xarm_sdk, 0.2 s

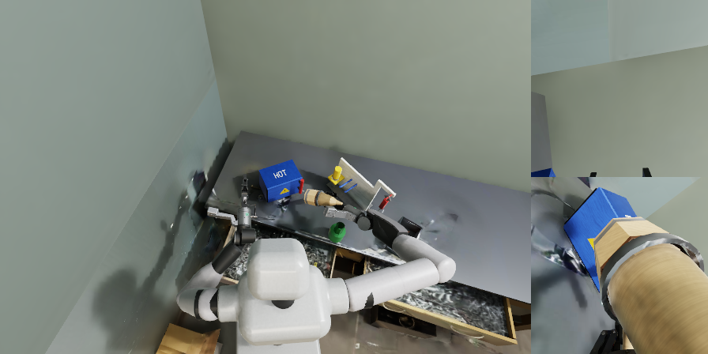R 502 -251 156, 75 57 -34, 59 -35 73, 21. L 524 116 300, 100 -4 8, -8 -15 98, 57. Camera -161 42 1340, 56 -2 -83, -6 -100 -2
right.set_servo_cartesian([502.1, -251.0, 156.0, 114.8, -36.8, 112.1])
right.set_gripper_position(258)
left.set_servo_cartesian([524.1, 115.7, 300.5, 85.4, -9.0, 88.3])
left.set_gripper_position(688)

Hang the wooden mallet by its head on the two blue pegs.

right.set_servo_cartesian([503.3, -253.5, 150.6, 115.7, -44.6, 108.5])
right.set_gripper_position(0)
left.set_servo_cartesian([524.0, 115.6, 300.5, 85.4, -9.0, 88.4])
left.set_gripper_position(704)
